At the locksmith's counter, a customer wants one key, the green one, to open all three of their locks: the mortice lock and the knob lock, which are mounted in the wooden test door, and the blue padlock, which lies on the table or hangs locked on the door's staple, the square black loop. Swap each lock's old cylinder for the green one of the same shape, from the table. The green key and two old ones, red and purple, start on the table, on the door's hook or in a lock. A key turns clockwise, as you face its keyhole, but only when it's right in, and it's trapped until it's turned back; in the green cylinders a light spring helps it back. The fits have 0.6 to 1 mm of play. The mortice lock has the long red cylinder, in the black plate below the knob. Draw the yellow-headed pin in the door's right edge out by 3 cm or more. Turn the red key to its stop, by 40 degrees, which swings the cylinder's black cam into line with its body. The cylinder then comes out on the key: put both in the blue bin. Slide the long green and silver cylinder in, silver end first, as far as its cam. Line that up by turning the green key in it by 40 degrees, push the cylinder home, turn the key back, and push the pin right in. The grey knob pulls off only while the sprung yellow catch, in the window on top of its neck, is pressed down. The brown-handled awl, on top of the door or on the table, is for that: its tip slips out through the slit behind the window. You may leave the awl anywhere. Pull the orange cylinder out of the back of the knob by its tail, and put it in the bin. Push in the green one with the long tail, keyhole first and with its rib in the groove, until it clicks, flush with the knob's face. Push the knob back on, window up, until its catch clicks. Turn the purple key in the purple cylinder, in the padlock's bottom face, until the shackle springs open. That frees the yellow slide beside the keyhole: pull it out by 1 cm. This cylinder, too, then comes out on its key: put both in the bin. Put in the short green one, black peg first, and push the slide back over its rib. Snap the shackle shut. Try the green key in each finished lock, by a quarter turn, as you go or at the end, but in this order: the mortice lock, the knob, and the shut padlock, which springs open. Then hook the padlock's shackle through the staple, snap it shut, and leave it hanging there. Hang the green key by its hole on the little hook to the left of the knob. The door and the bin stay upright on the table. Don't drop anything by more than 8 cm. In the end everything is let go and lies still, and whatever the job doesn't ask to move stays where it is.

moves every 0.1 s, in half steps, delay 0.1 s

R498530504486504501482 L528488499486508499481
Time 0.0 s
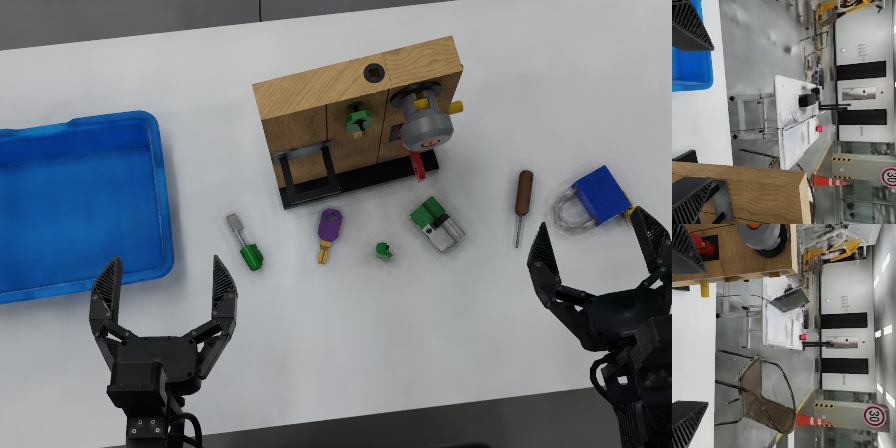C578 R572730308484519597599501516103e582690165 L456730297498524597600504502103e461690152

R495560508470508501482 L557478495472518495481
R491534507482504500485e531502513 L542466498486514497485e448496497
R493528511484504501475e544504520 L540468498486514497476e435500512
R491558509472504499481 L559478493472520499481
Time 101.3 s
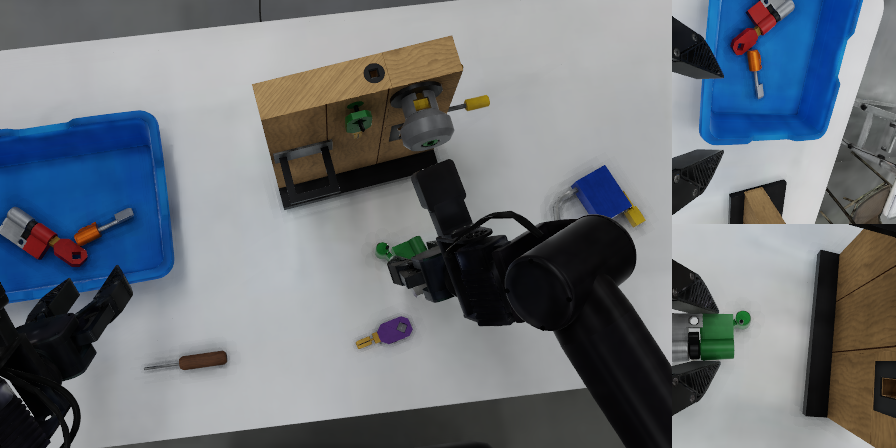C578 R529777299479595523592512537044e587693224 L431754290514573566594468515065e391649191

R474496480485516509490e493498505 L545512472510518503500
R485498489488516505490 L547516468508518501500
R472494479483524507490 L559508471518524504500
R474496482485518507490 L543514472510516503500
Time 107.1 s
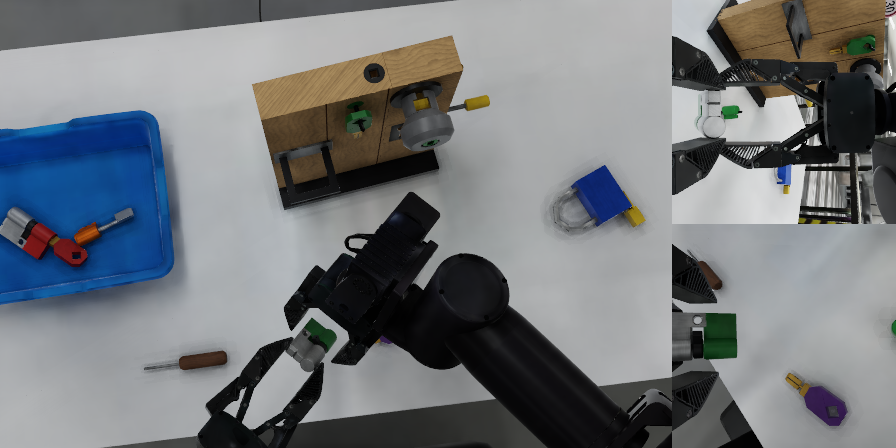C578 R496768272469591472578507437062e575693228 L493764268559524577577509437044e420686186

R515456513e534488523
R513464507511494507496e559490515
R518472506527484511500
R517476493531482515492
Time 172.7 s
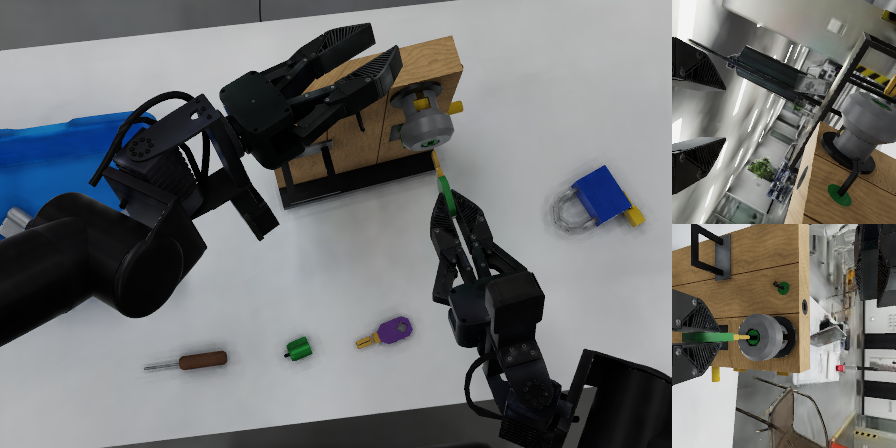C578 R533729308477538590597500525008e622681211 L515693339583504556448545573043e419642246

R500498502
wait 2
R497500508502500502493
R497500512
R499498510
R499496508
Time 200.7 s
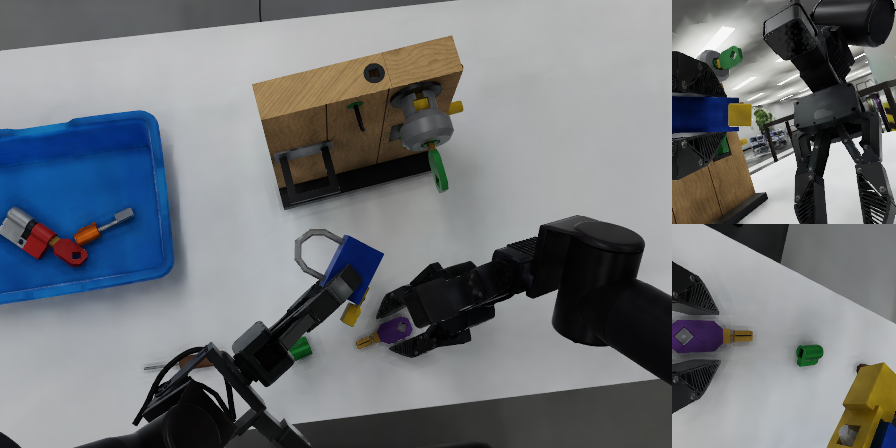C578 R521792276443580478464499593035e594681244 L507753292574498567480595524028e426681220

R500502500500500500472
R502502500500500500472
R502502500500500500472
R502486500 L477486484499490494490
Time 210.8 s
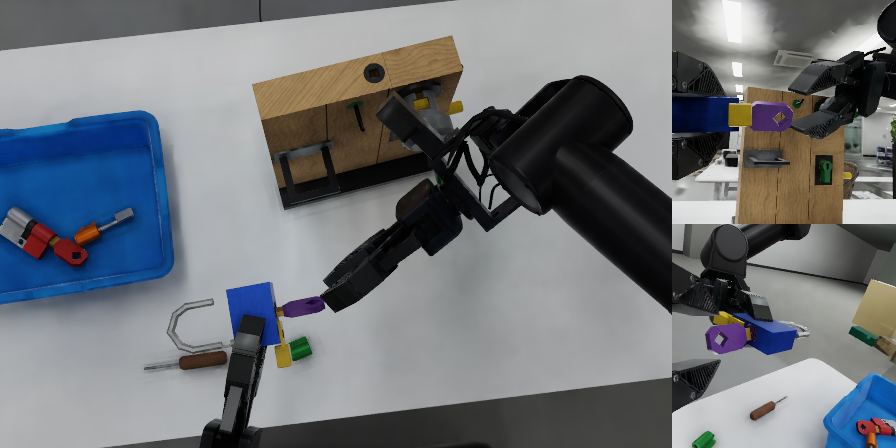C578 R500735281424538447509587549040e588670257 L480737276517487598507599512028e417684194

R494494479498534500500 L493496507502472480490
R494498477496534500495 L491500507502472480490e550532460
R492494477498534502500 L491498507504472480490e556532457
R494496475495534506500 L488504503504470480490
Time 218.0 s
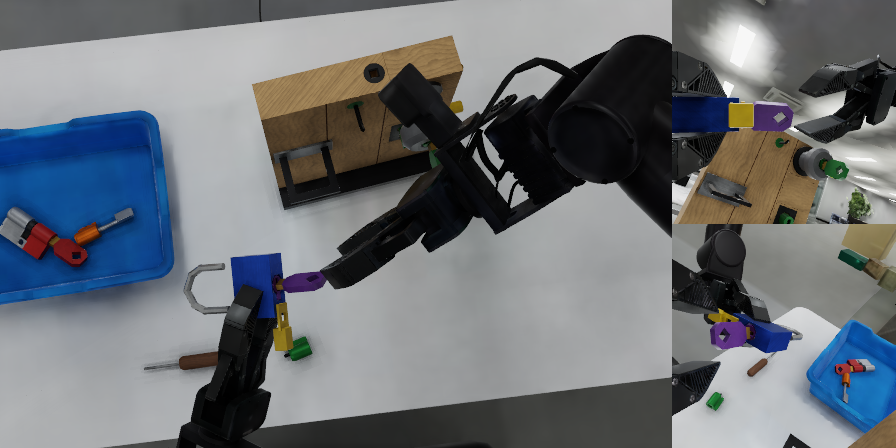C578 R502723287432565467538570561044e599663258 L481734284525463590542587524028e427690189

R495498508e507480511 L515498507506514501490e511506509
R497498506e509478511 L511502511506514501490
R505502511 L513500513506516503490
R499500508 L513498511506512503490
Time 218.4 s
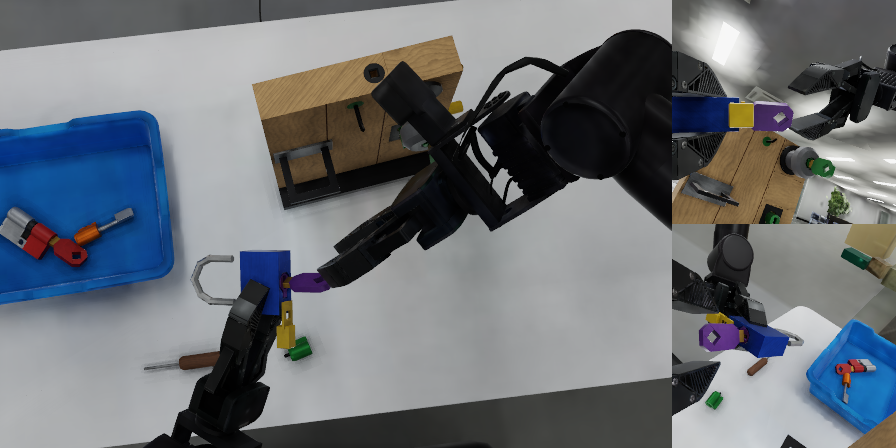C578 R502723288432566467538569562044e599661260 L483734285533460586544587523028e428691191

R496498502 L507498507504506500490
L508500501
L508500499
L508500499
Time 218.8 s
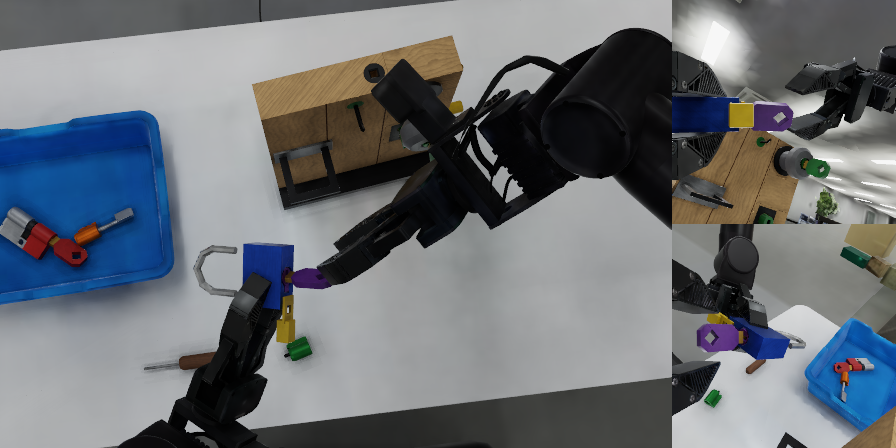C578 R501723288432566468538569562044e599660260 L484733287536459584545586524028e429691194

L508500499
L504502498
hold
hold
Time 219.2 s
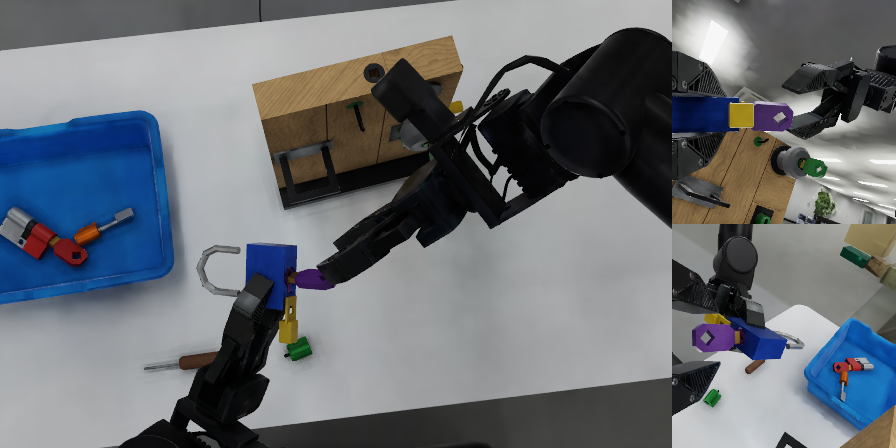C578 R501722288432566468538569562044e599660260 L485733287536458583545586523028e429691194

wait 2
R484516495
R469532487502502502500
R468534479
R478526480
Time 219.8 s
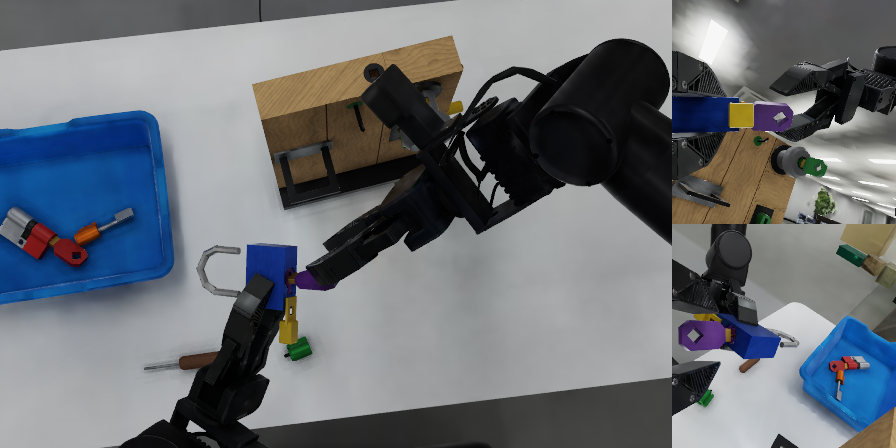C578 R498726288431566470538568562044e598662259 L485733287536459583545586523028e429691194

R487512491
R495506493
R498504498500498498460
R498502498500498500460
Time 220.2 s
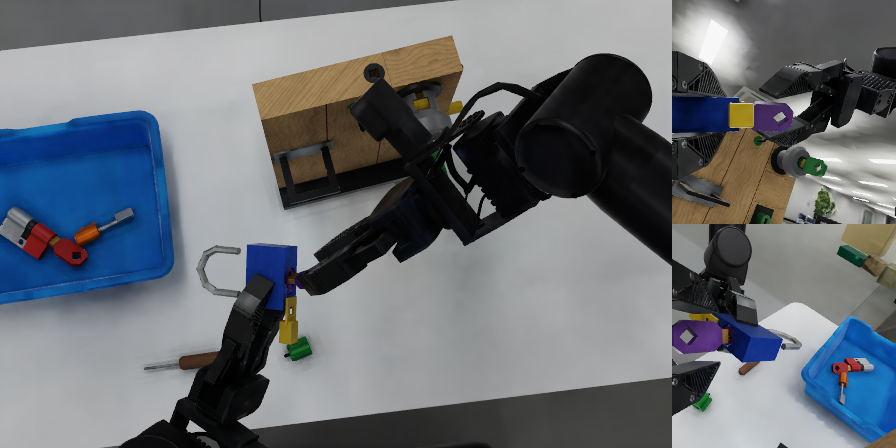C578 R496728286431566469538568562040e596664259 L485733287536459583545586523028e429691194

R498500498500500500466
R498500498500500500471
R500500498500500500471
R500500498500500500471
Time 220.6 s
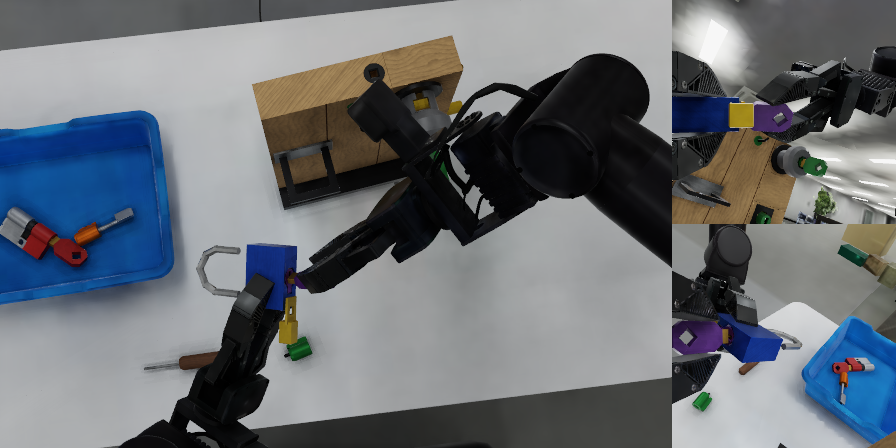C578 R495728286432566469538568563030e596664259 L485733287536459583545586523028e429691194

R508496497
R518492496
R531486493e532484499
R535484493e536480497
R526488496
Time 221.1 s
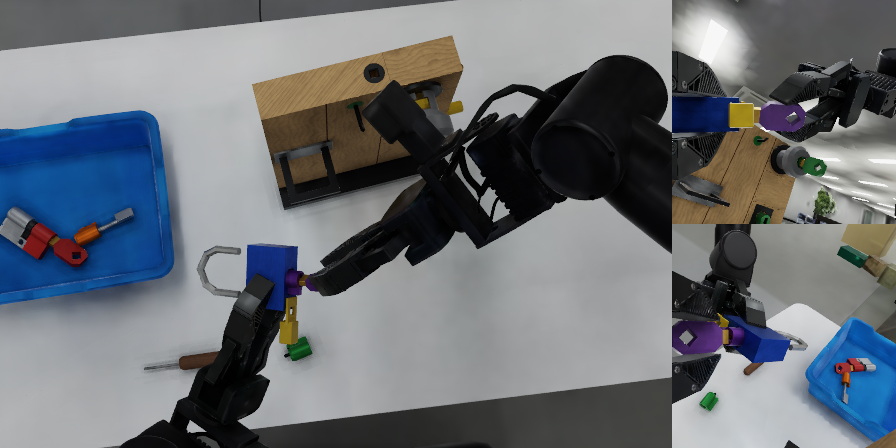C578 R500726285431566469538568562030e600663258 L485733287536459583545586523028e429691194

R518488498
R518490498
R518490500
R516490499
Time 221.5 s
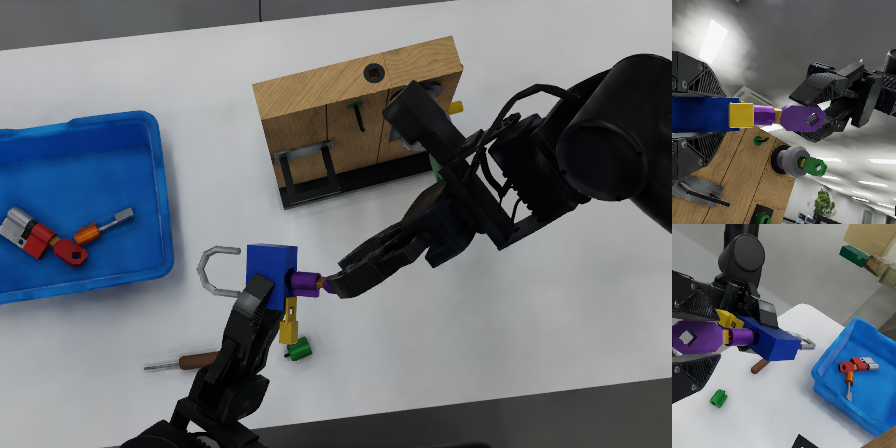C578 R504725284432566469538568562030e604661257 L485733287536459583545586523028e429691194

R514492499
R514492499
R512492497e516484501
R510494499e514484503
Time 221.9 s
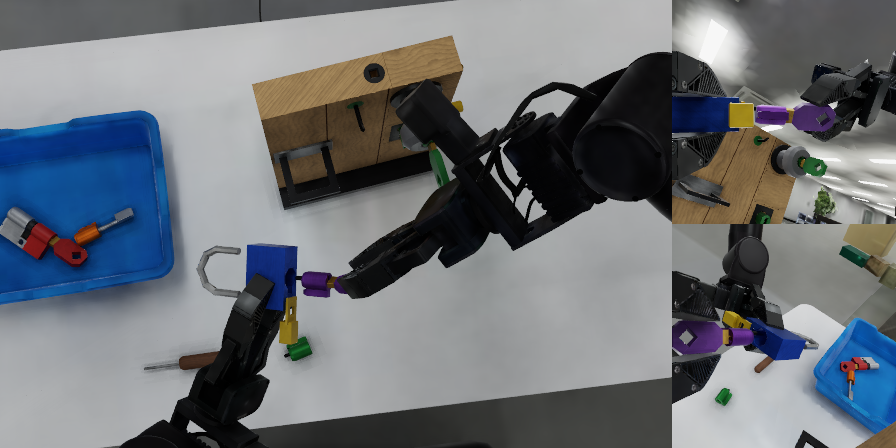C578 R507723283432566469538568562030e607660257 L485733287536459583545586523028e429691194

R508498503
hold
hold
hold
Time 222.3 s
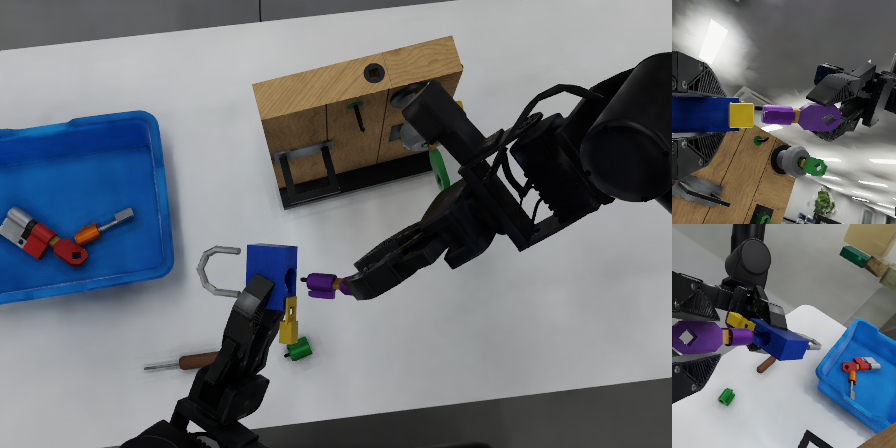C578 R508723283432566469538568562030e609658257 L485733287536459583545586523028e428691194

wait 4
R489524505514496503490 L470500497
R481546508526494504490 L440500493
R484544495518494504490 L442502495
R484546495520494504490 L442500497
R482554504528494505490 L434498494
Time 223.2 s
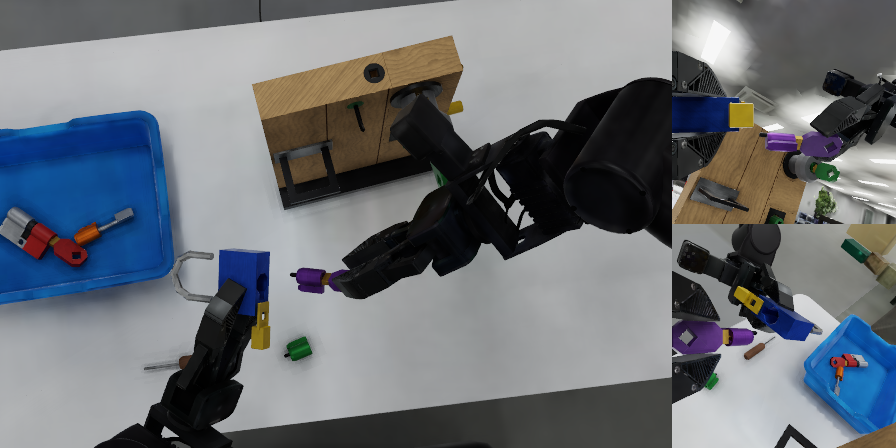C578 R504729286431568478534558574030e609661255 L476734285536459583545586523028e425689194

R485544493518496504490 L440500497
R482550494520494504490 L470500501e497500490
R477562506532492505490 L492498503e507506489
R472570495532492505490 L496504502
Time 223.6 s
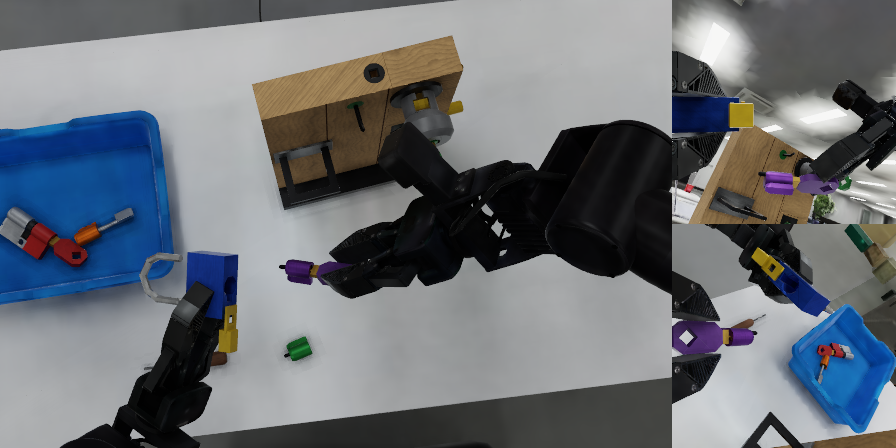C578 R501739289429569489529543585030e610665251 L468733284537458583545586523028e422687193

R470570493532492505490 L498504500
R472572497532492503490
R474574498532492501490
R472572497532492499490
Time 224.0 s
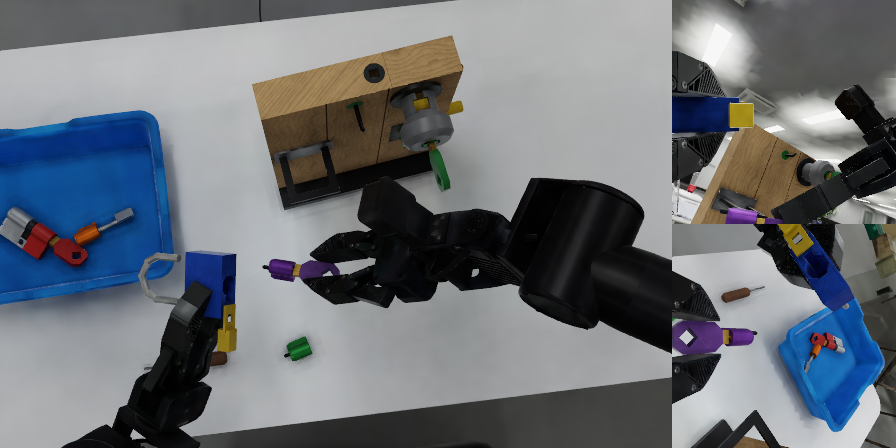C578 R495752291427568503523520595030e607672247 L467733284536458583545586523028e423688192

R472572497532492499490e466544473
R472572497532494499490e461546470 Le507504489
R474574498530496499490 Le507506489
R474574498528494497490
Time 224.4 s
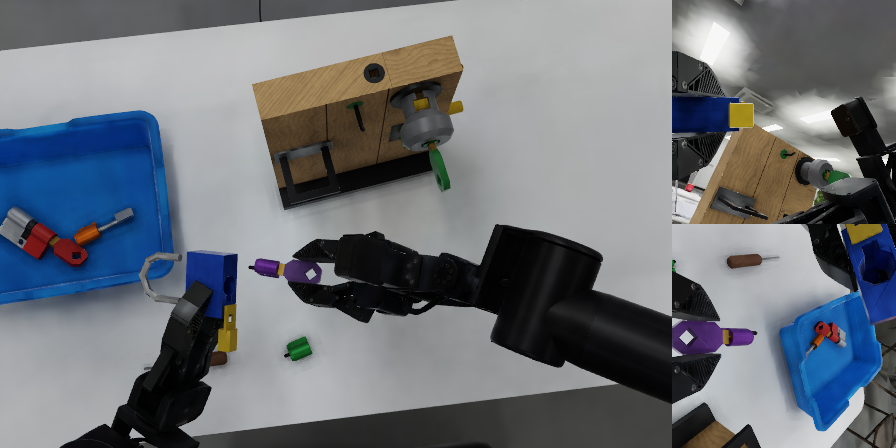C578 R489766293427566518518494598030e600679242 L467733285537459583545586523028e423688192

R478568496524494496490
R484552495518496498490
R494544495508498499490
R496538496504500500490
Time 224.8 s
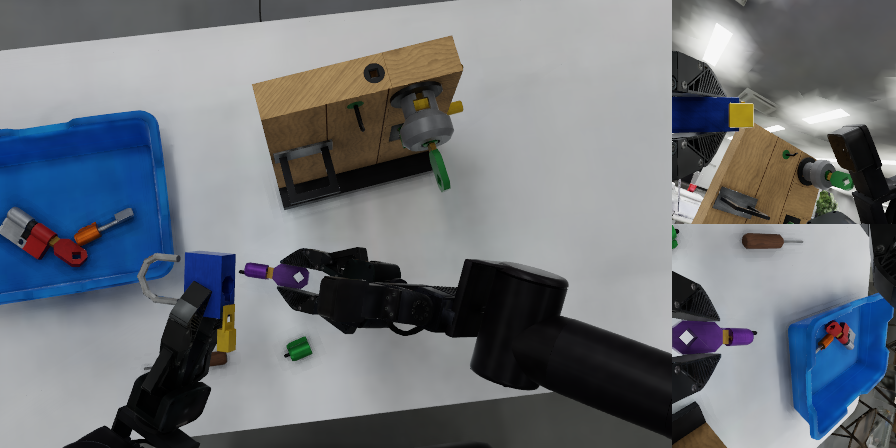C578 R485777294427563526515477596030e591685240 L467733285536459583545586523028e424689191

R498534498
R496530496502498498490
R498520496 Le507506489
R498516496 Le509506489
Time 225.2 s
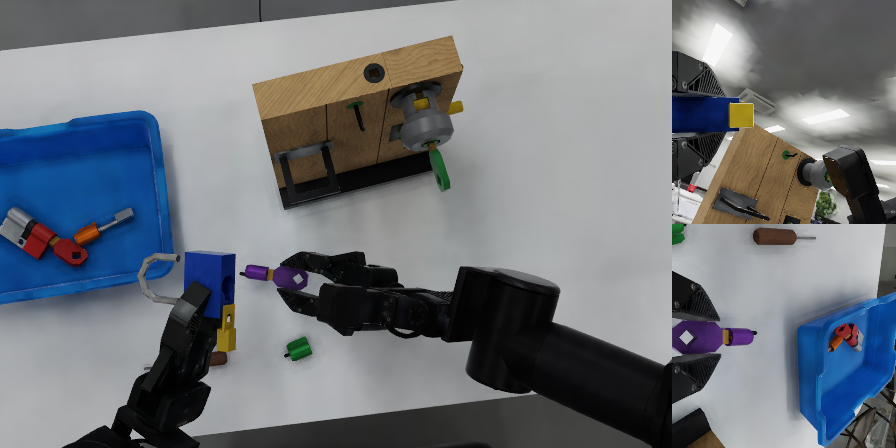C578 R485783294427563527515475596030e586686239 L468733285537459583545586523028e424689191

R498516496
R499518494
R499520494
R499518494
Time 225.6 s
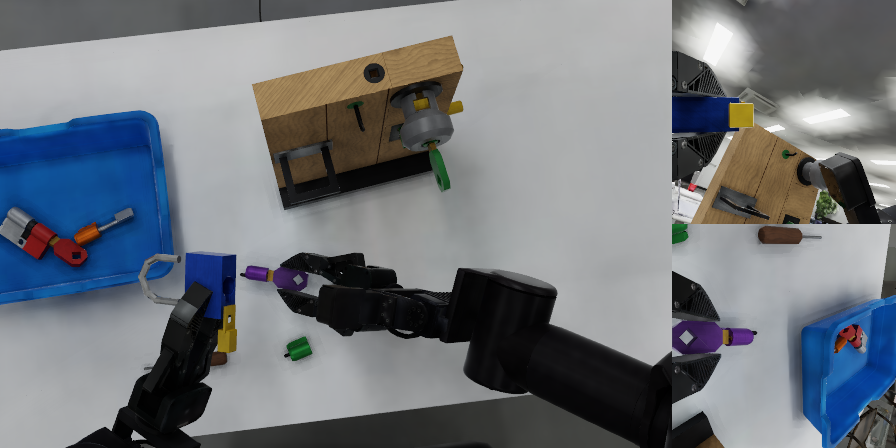C578 R485785294427563528515475596030e583687238 L467733284536459584545586523028e425689190

R501510494
R498504496
R498504496500500500518
R498504496500500500518
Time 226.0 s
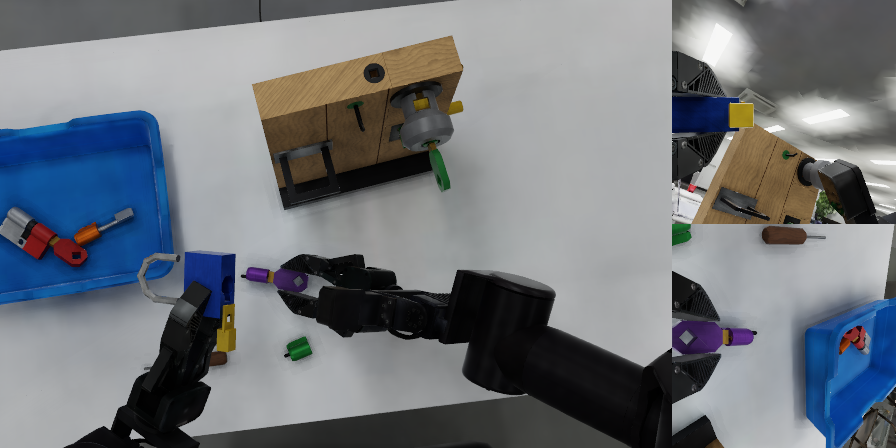C578 R485787294427563527515475596030e581688238 L467733285536459583545586523028e425689190

R498502496500500500515
R500502498500500500507
hold
hold
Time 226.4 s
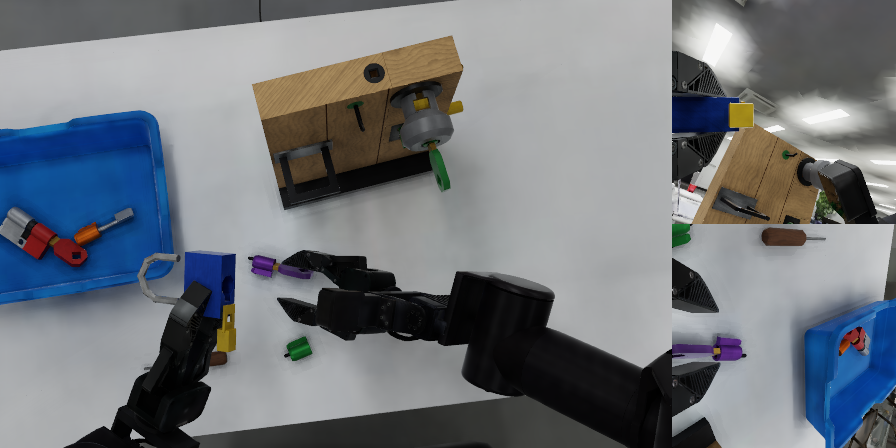C578 R485787293427563527514475596046e581688238 L467733285536459583545586523028e425689190

hold
hold
hold
hold
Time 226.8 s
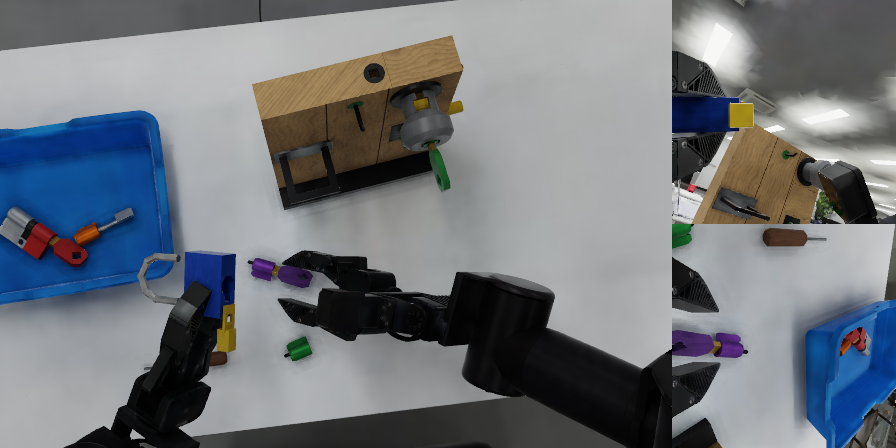C578 R485787293427563527514475596046e582687238 L467733285536459583545586523028e425689190

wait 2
R523480490
R546462480498498498500
R551470472495490489500
R533480469493482483500
R515486471491476483500
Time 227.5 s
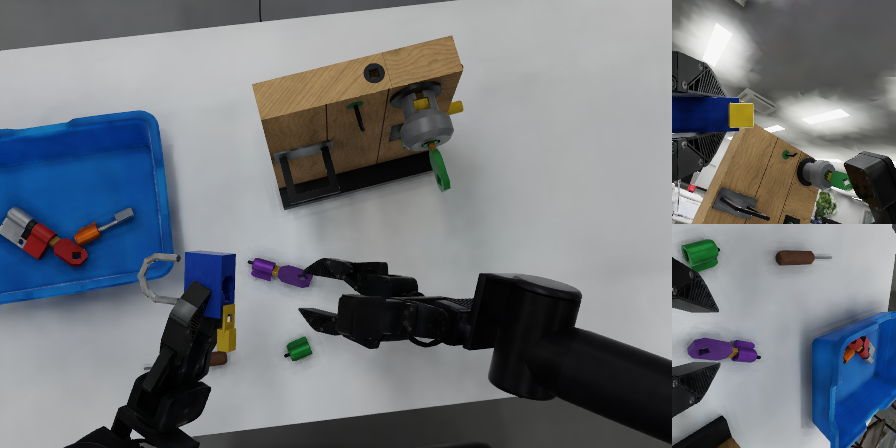C578 R493783288429567522509477597046e594684239 L467733285536459583545586523028e425689190

R514494473492474481500
R516498475492474479500
R514498475492474479500
R507498489495484488500
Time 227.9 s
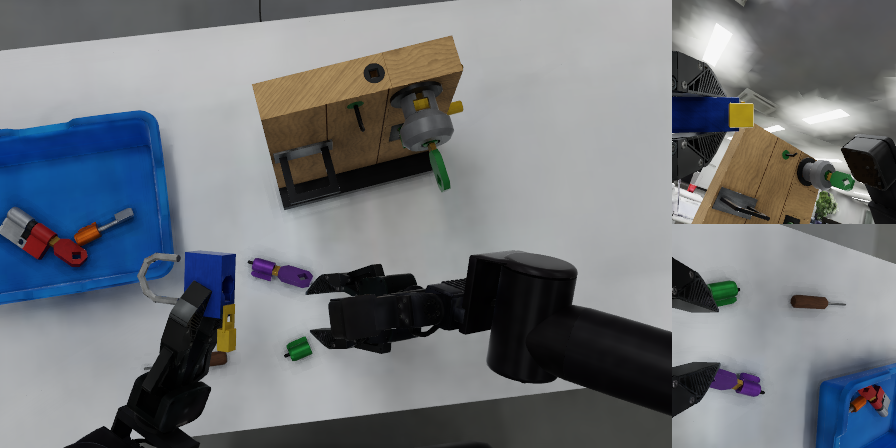C578 R496782281437578504488485598046e596680244 L467733285536459583545586523028e425689190

R503496490495486491500
R510502481493482489500
R509500487495484488500
R507500495497492492500
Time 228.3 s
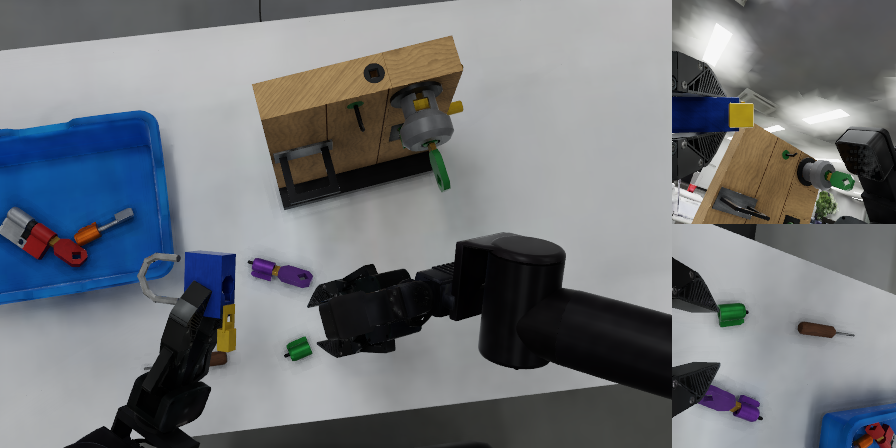C578 R497782278443582493475491596046e594678248 L467733285536459583545586523028e425689190

R503498494496492496500
R507502489495488493500
R507500491495486491500
R505498490497488492500
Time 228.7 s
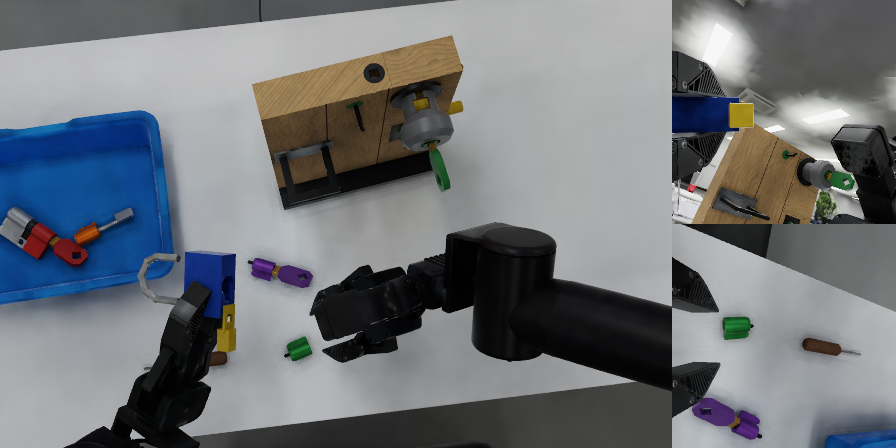C578 R498782275448584486468496594046e592676250 L467733285536459583545586523028e425689190

R505500494497490494500e492500503
R504500496498496498500
hold
hold
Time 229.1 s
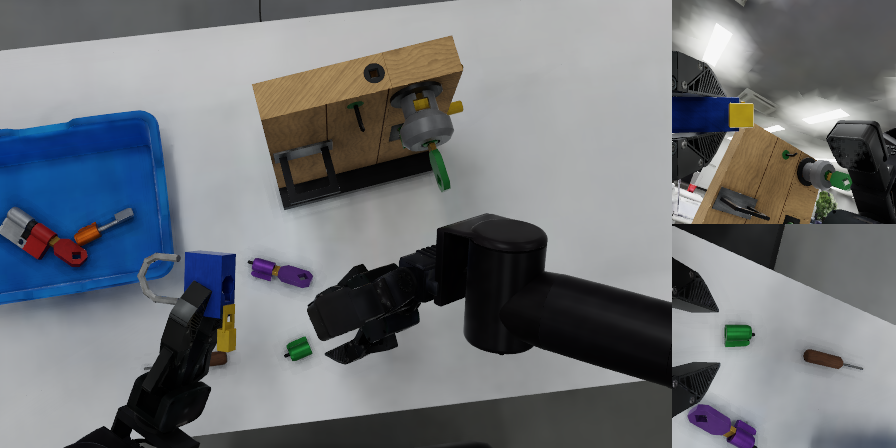C578 R499782274452585482462499593046e590676251 L467733285536459583545586523028e425689190

hold
hold
R490520495500498498500
R477540492
R471542485
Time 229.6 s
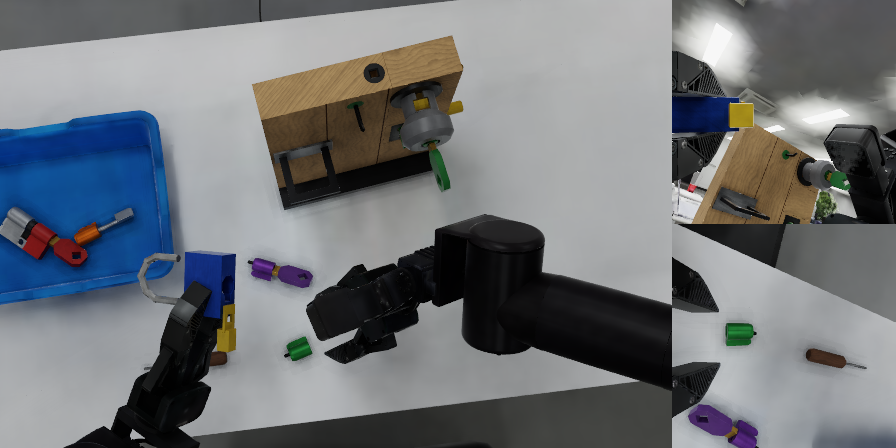C578 R497784274452586482462498593046e588677250 L467733285536459583545586523028e425689190

R479536486500498498500
R487528491
R487522491
R495514493
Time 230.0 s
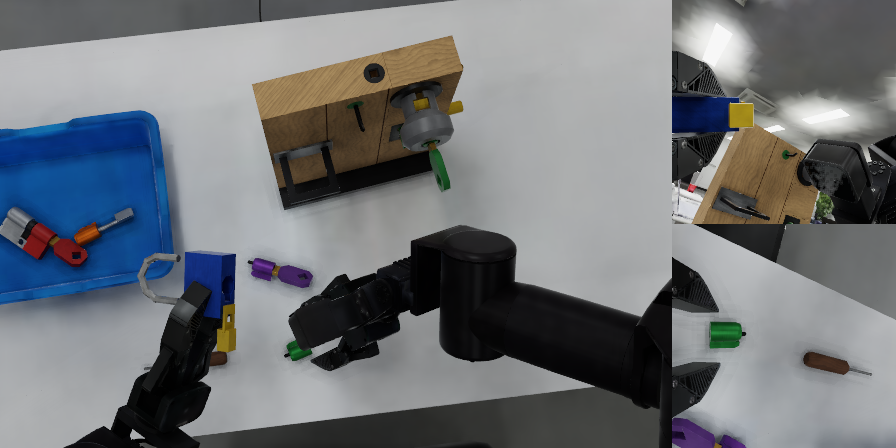C578 R493791272453586482461499592046e580680249 L467733285536459583545586523028e425689190

R498506496
R500502498500500498460
R498500498500500500460
R498500498500498500463
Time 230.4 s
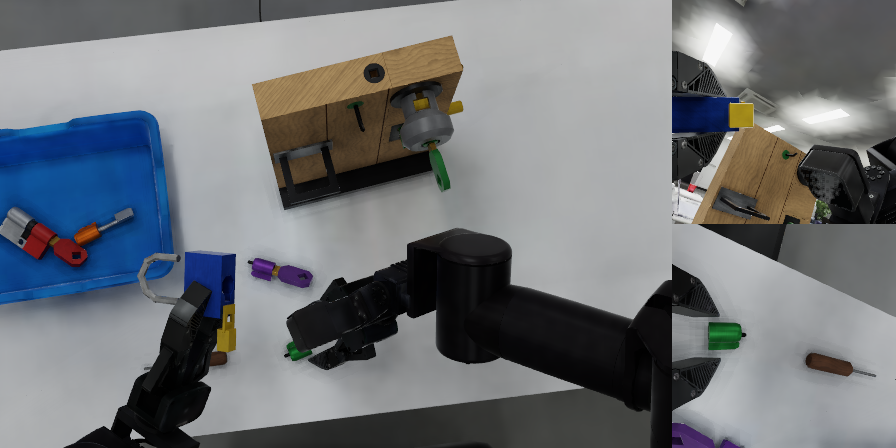C578 R493792272453586482462499592029e579680248 L467733285536459583545586523028e425689190

R498500498500498500482
R500500498500500500482
R500500500500500500482
R502474500 L506502497486508495490
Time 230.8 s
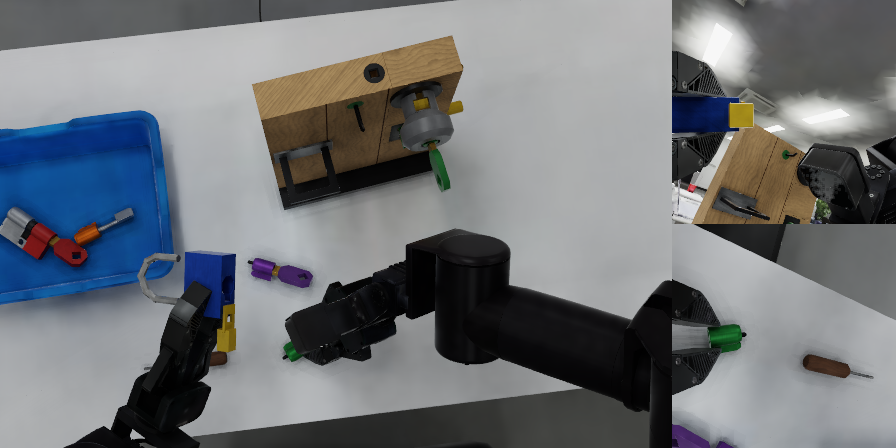C578 R493792272453586481461499592020e579680248 L467733285536459583545586523028e425689189

R502446500 L513506493475516490490
R502430504506496505490 L511502487473518488490e472482475
R505428509511492509490 L513502487471516487490e474484476
R519438510521488512490 L511502487471516487490
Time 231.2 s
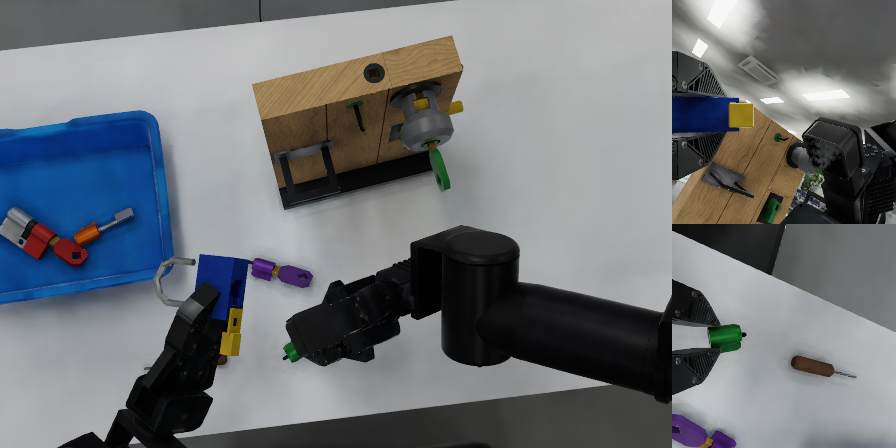C578 R493782271452586482459496591020e587677250 L470735283543471586553585503028e420687187

R525450510527484514490 L513502487473518488490
R530458503527480516490e568484486 L513502489473516488490
R530460505527480516490e564484484 L515502489471516487490
R530462505527482516490 L515504487469516487490
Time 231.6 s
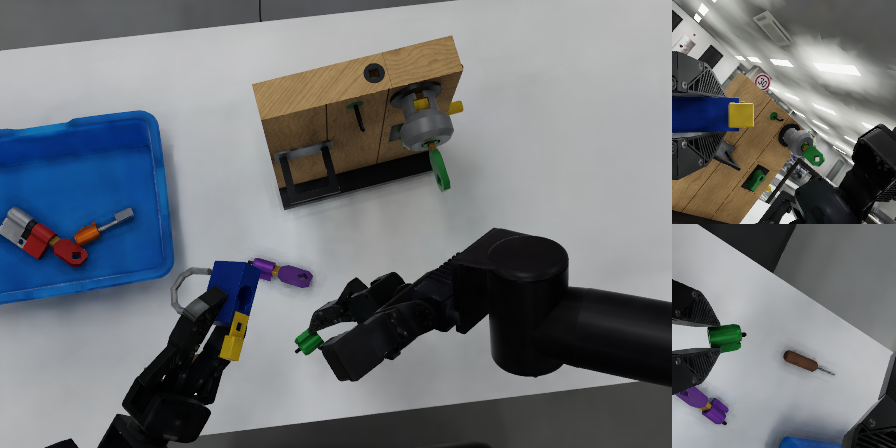C578 R498772273445583492450474583020e601672250 L473736282551485585559577478028e415683184

R528462503527482514490 L515502487471516487490
R530462503529482515490 L515502485471516487490
R530460505529482515490 L515502487469514489490
R532462505529482513490 L515498489469514489490
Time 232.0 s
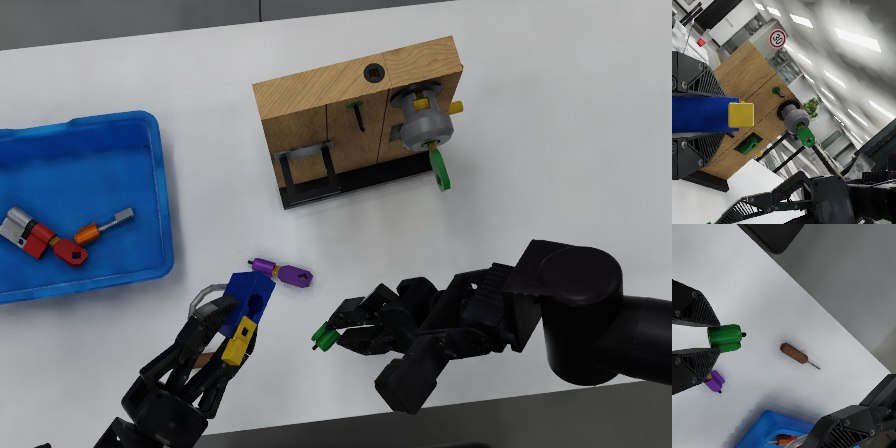C578 R504764274436577501444452567020e612668247 L476738279559500581562564455028e411679184

R530460507531484513490 L517498488469514489490
R528460505531484513490 L517500488469512489490
R530462503529484513490 L517498489469512489490
R526462504529486513490 L517500488469512489490
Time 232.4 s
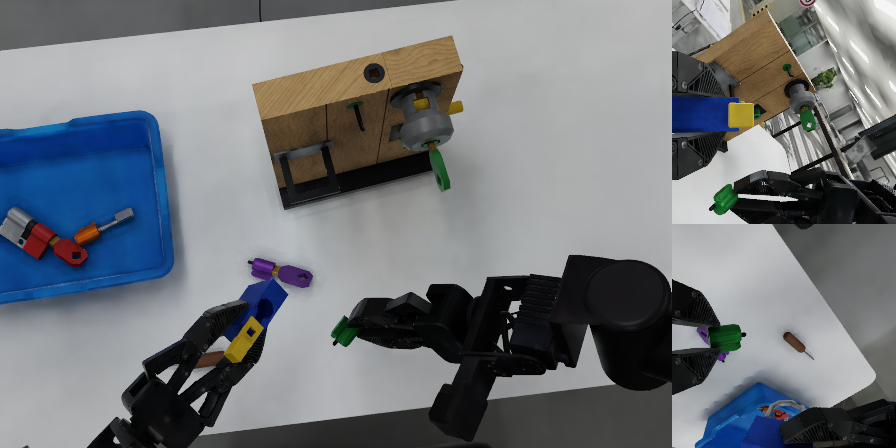C578 R509756276428569510442433547020e621662244 L479739277566513574562545436028e406674183

R524462506531488511490 L517498489469510491490
R514460505533488509490 L517498491469510491490
R508462505533488509490 L517494489469510491490
R499462506533488511490 L517496491467508491490
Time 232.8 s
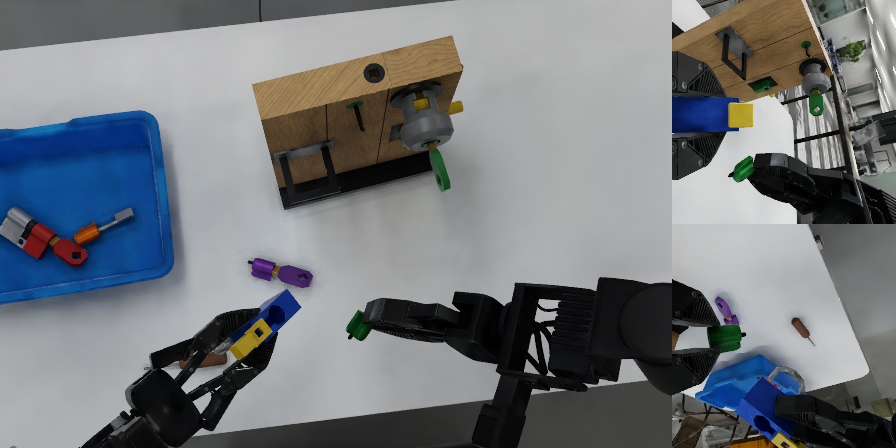C578 R513748277422559518445420523020e627658240 L482740275572526564560523423028e402669184

R495464508533488509490 L519494490467510491490
R487464507533490509490e510506481 L519494492468510493490
R482464504533490509490e506510482 L517494493468508493490e489484505
R475464506533492509490 L517494493468508493490e491488505
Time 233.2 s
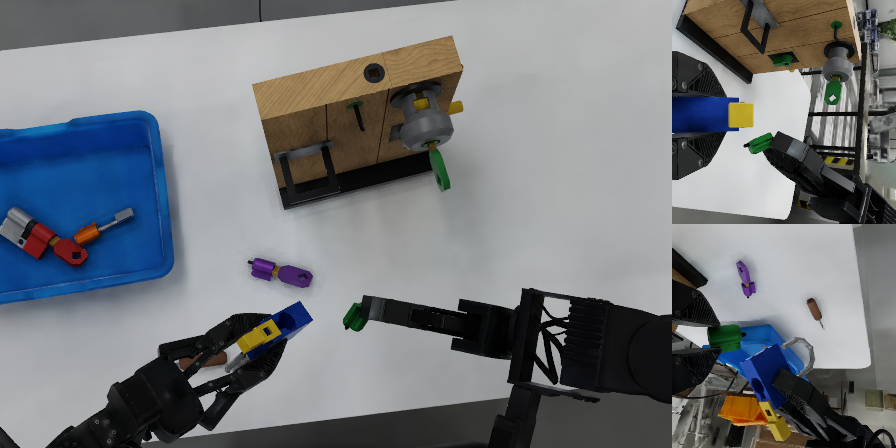C578 R511741279416548525449414496020e629658238 L486741272577537551556498417028e398664186

R469464507535492509490 L517494491468506493490
R465462505535492509490 L517494491467506493490
R466466501531492509490 L516490495469508491490
R480480498518496506490 L510490503484504495490
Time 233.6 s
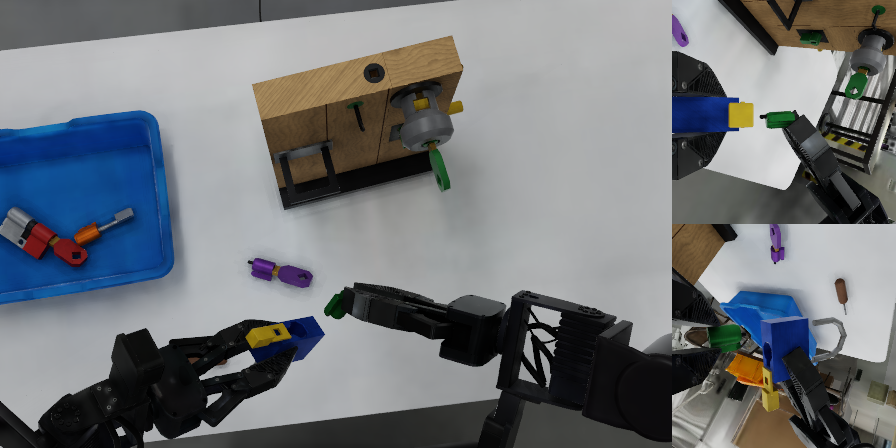C578 R505733281412536531455416470020e629660237 L489742269581545537552473419028e397663188

R484484501516496503490 L505490509
R482480502522494504490 L504494502
R480480502520494506490 L504494502
R488490501512498503490 L504494502
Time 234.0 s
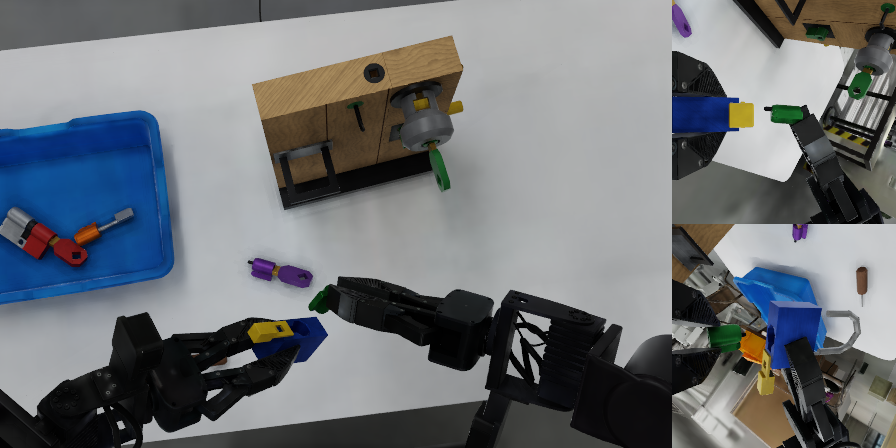C578 R501728282409528532460420456020e627662237 L489742269582545534551469419028e397662189

R490502495 L504494502
R491508491
R491510489
R493510491
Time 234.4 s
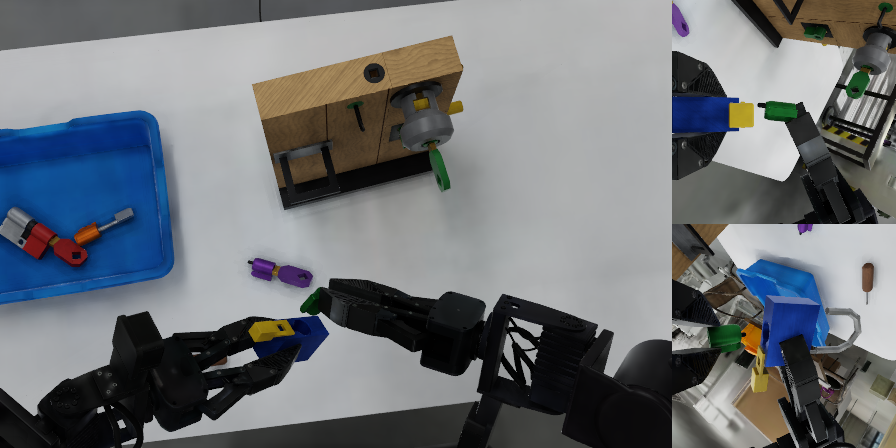C578 R499728281409526532461421453020e626663237 L490741270582545535550469419028e397662189

R491510489
R493510491
R495504493
R498502498
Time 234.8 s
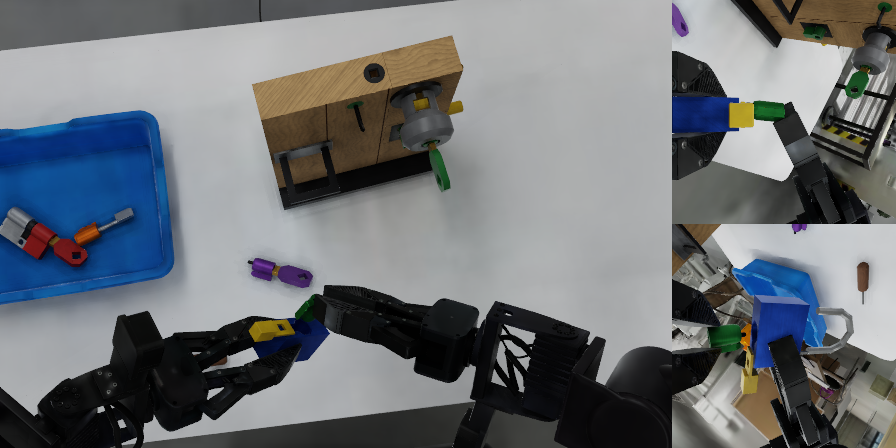C578 R498730279409526532461421453020e625665237 L490741270582545535550469419028e397662189

hold
hold
R502502500490500503490
R504504498482502504490
R506504503482502502490
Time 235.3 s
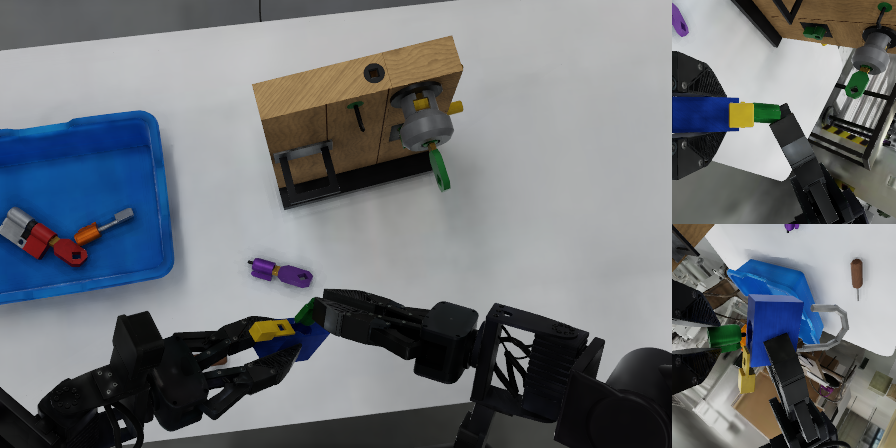C578 R498731279409527531461418457020e625665237 L490741270582545535550469419028e397662189

R506502503484502503490
R500502502492500503490
R496506498
R496504498
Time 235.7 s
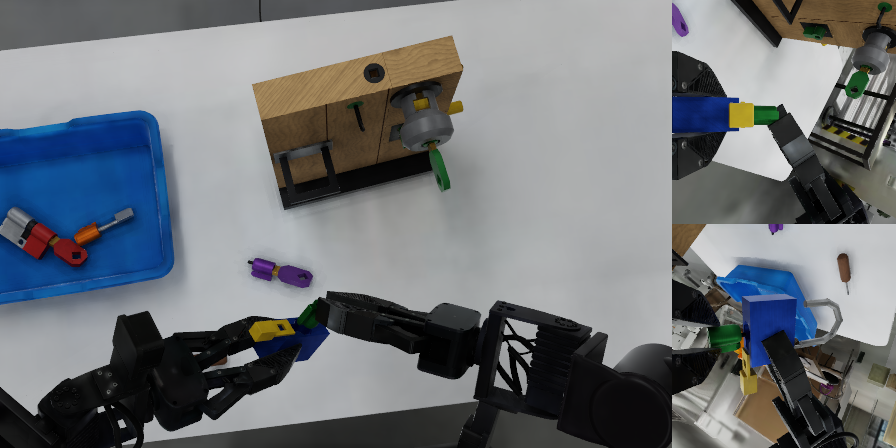C578 R498732278409528529463414465020e625664237 L490741270582545535550469419028e397662189

hold
hold
hold
R498502498
R496504496498502500490
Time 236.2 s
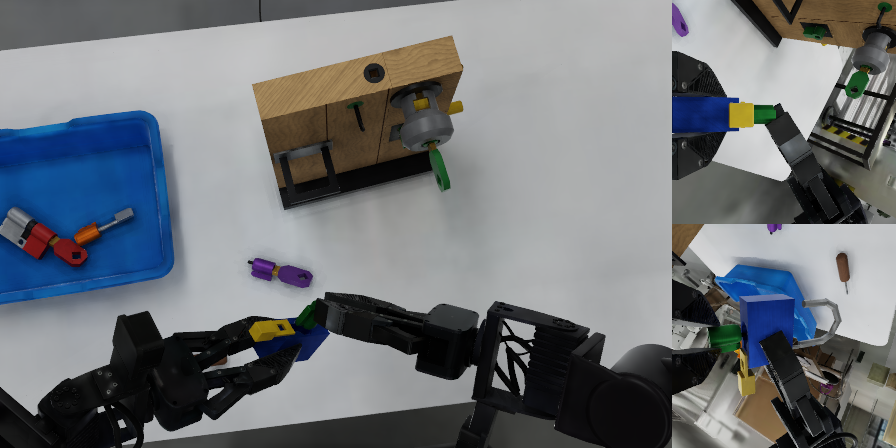C578 R498732278408528529463414465020e624665237 L490741270582545535550469419028e397662189

R494506495
R495506493
R494506495
R496508496
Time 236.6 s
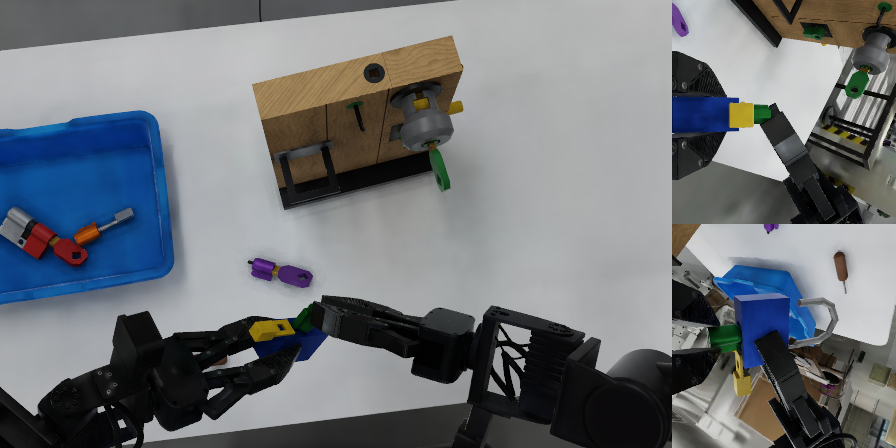C578 R497733277409528530463414466020e624666237 L490741270582545535550469419028e397662189

R498504498
hold
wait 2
R496504496
R495508493
